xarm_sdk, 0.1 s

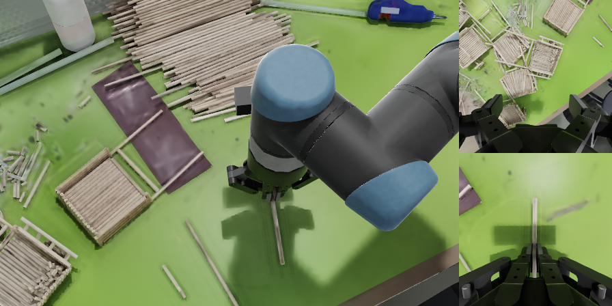R 286 -72 46, 1 0 -100, -32 -95 0, 5. L 325 322 306, -2 3 -100, -66 -75 -1, 85. Camera 52 106 792, 38 -18 -91, -43 -90 0
right.set_servo_cartesian([285.9, -72.3, 45.8, 179.9, -0.4, -18.7])
right.set_gripper_position(49)
left.set_servo_cartesian([325.1, 321.8, 305.8, -179.5, 1.8, -41.2])
left.set_gripper_position(850)

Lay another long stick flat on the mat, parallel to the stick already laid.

right.set_servo_cartesian([264.9, -69.1, 41.9, 179.8, -0.2, -5.3])
right.set_gripper_position(3)
left.set_servo_cartesian([325.0, 321.8, 305.7, -179.5, 1.8, -41.2])
